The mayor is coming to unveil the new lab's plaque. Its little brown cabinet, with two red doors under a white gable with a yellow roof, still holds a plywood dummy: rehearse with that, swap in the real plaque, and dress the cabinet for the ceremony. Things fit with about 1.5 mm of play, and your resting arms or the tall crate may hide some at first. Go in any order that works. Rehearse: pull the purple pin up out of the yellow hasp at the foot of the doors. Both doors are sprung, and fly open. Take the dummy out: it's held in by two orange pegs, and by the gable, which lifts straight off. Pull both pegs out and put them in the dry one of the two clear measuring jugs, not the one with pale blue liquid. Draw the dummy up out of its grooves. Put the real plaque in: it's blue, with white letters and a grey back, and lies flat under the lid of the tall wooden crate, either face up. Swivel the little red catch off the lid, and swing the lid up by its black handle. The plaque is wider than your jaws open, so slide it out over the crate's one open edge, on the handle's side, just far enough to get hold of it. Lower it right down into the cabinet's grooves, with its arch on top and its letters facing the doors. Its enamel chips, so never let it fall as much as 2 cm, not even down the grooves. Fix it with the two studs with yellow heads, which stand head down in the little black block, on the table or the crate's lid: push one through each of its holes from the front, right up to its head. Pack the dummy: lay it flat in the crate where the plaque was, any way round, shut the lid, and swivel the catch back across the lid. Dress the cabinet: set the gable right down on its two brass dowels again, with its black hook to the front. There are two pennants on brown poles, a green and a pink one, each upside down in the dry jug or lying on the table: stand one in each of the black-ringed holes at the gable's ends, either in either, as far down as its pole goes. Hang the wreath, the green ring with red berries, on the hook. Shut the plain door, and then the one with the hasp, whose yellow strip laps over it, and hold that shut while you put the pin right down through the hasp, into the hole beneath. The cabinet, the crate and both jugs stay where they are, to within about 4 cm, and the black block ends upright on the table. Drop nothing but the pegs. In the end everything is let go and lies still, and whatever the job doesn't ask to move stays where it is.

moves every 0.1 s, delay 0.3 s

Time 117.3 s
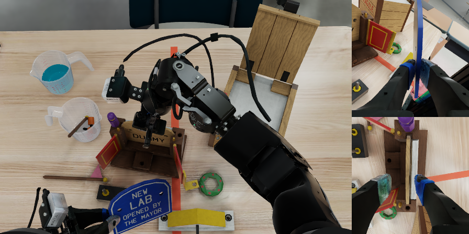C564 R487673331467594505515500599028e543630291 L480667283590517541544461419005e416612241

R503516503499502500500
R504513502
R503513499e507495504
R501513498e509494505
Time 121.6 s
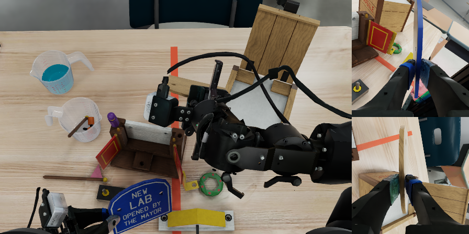C564 R514644332482565574520429567005e576614289 L480667283590516541544461419005e416612241

R522510492515503492496
R521512492515502492496e509515469
R522515494515502491496e508516466
R526521494515503490496
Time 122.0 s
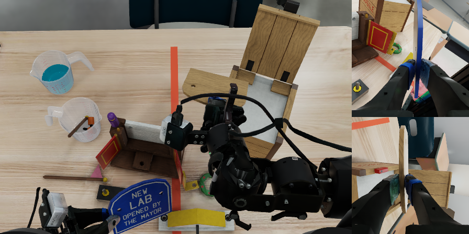C564 R522645330491546588514413547005e580621280 L480667283590516541544461419005e416612241

R526523495515503490496
R524529494512502489496
R521528496510501490496e498511477
R517525497508501492496e497511479
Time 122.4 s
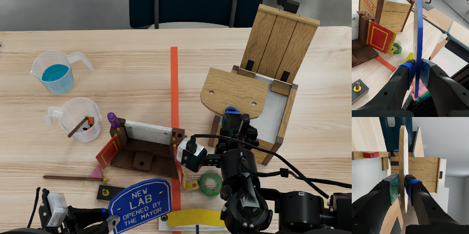C564 R531650328498524597505403524005e584625269 L480667283590516541544461419005e416612241

R512515499505501495496
R506512499503500496496
R505510500504499497496
R505511499503499497496e494509485
